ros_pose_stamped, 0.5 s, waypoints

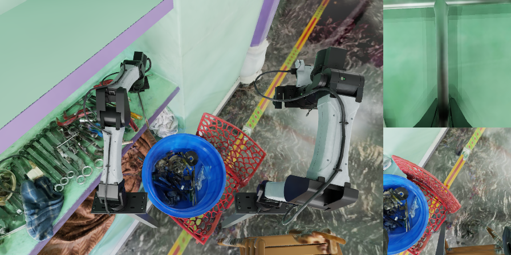R 273 -325 306, 47 0 -88, -1 -100 -1, 98. L 550 277 15, 28 24 -93, 32 -93 -15, 8. Camera -146 6 868, 49 -1 -87, 0 -100 1
right_pose: {position: {x: 0.2727, y: -0.3250, z: 0.3063}, orientation: {x: -0.970, y: 0.006, z: -0.245, w: 0.003}}
right_gripper: {position: 0.0982}
left_pose: {position: {x: 0.5497, y: 0.2765, z: 0.0150}, orientation: {x: -0.970, y: -0.151, z: -0.160, w: 0.100}}
left_gripper: {position: 0.0084}

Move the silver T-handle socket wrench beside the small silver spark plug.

right_pose: {position: {x: 0.2728, y: -0.3250, z: 0.3065}, orientation: {x: -0.970, y: 0.006, z: -0.245, w: 0.003}}
left_pose: {position: {x: 0.5491, y: 0.2700, z: 0.0175}, orientation: {x: -0.970, y: -0.141, z: -0.169, w: 0.099}}
left_gripper: {position: 0.0281}
